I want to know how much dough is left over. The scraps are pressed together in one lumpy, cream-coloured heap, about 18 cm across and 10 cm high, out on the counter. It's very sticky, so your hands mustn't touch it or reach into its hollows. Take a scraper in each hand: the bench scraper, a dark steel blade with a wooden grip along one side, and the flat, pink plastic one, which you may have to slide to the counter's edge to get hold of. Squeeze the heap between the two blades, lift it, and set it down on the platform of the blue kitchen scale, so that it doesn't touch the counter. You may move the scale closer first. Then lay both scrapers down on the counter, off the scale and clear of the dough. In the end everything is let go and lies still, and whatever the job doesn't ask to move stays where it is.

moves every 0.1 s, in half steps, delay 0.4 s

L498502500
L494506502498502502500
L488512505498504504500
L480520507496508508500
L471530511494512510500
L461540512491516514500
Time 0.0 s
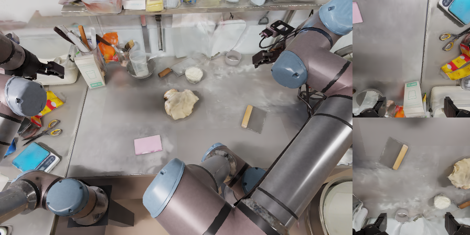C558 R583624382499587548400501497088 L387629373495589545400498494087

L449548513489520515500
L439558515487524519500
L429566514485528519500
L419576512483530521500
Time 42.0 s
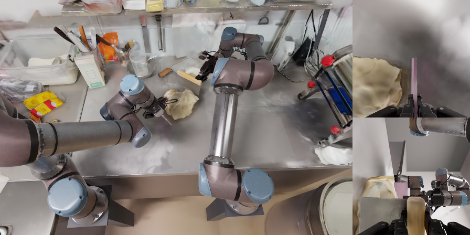C558 R527696427436502423498400499028 L480706383525594522428533439006

R486510491 L509512514
R488508493 L509510514
R488508493 L509510514
R488506493 L509510514
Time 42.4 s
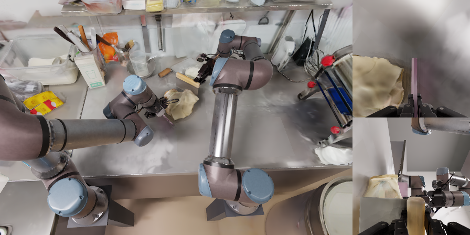C558 R525699426436502423498400499028 L482709386525594522428533439006

R488506493 L509508512
R492504494 L507506510
R492502494 L507504510
R492500496 L507502510
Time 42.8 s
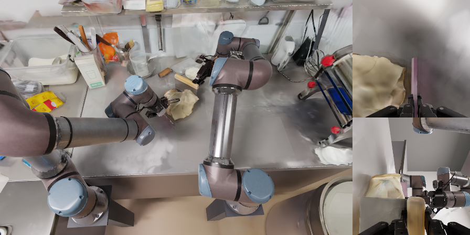C558 R524700425436502423498400499028 L483710387525594522428533439006

R492500496 L507502510
R492498496 L507500510
R494498496 L507500510
R494496496 L508500508
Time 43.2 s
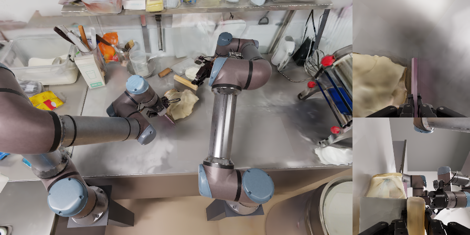C558 R523701424436502423498400499028 L483711388525594522428533439006

R494496496 L508498508
R496496496 L508498508
R496496496 L508498508
R496494498 L508498508
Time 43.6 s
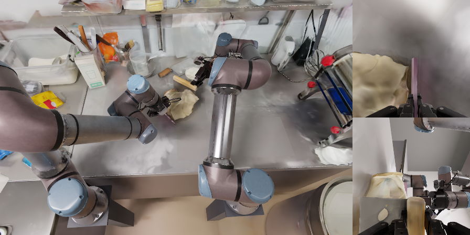C558 R522701424436502423498400499028 L484711389525594522428533439006

R496494498 L508496508502502498494
R498494498 L506496508
R498494498 L506496508
R498494498 L506496508
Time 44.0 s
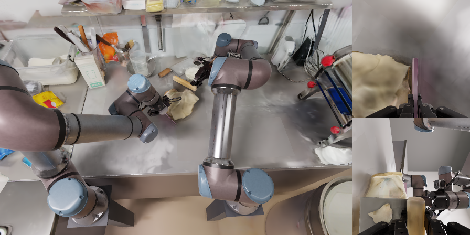C558 R521701423436502423498400499028 L485711390525594522428534439006

R498492498 L508496508
R498494498 L506496506
R498494498 L506496506
L504496504
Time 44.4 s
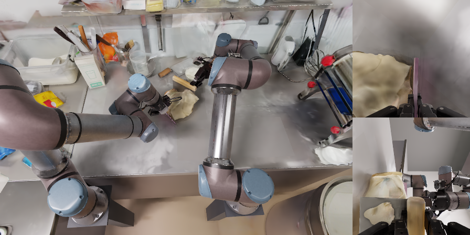C558 R521701423436502423498400499028 L485711391526594522428534440006

L504496504
L504496502
L504496502
L504496502
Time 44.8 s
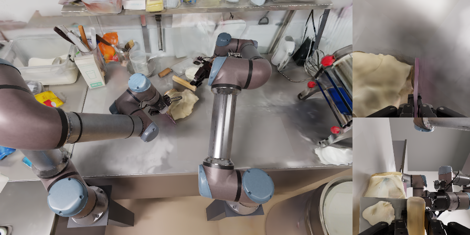C558 R521701423436502423498400499028 L485711391526594522428534440006

L504496502
L502496502
R502500500 L502496504502500496493
R500498500 L502494504504500494493
R500492500 L502490504506502492493
R500488500 L500488506506502490493
R500478500 L500478504506502492493
R500470500 L500468504504502494493
R500464500 L500460502
R500460500 L500456502
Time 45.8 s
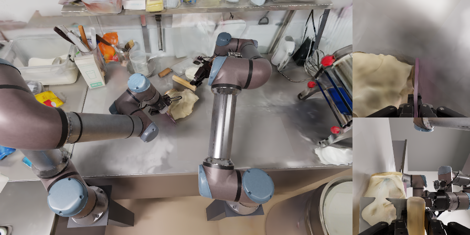C558 R521700423436502423498400499028 L486711392528593523428536441007

R500468500 L500464502
R500478500 L500472502
R500486500 L500482502
R500492500 L500488502
